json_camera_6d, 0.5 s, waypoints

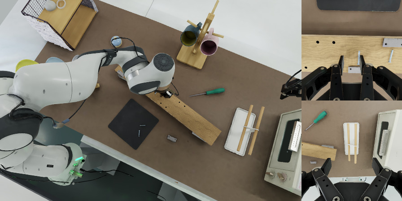R 489 6 617, 2 31 95, 91 39 -14, 88. L 42 -40 932, 0 25 97, -79 -59 15, 35. Camera 979, 0 -25 -97
{"right": {"position": [0.489, 0.006, 0.617], "rotation": [0.414, -0.867, 0.278, 0.910, 0.388, -0.145], "gripper": 0.088}, "left": {"position": [0.042, -0.040, 0.932], "rotation": [-0.612, 0.765, -0.200, -0.791, -0.592, 0.153], "gripper": 0.035}}

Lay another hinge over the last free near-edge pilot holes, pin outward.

{"right": {"position": [0.489, 0.006, 0.617], "rotation": [0.414, -0.867, 0.278, 0.910, 0.388, -0.145], "gripper": 0.088}, "left": {"position": [0.099, 0.151, 0.895], "rotation": [-0.465, 0.857, -0.222, -0.885, -0.451, 0.110], "gripper": 0.062}}
